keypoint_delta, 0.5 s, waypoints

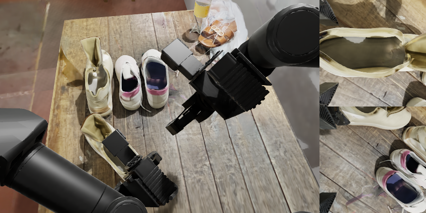R 68 511 247, -22 95 21, 69 0 72, 108. L -74 665 125, -23 94 26, 72 -1 70, 102. Camera 714, 0 89 46, 100 0 0

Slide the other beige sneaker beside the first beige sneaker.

R500500500500500500500500500 L500501501469502470527499526
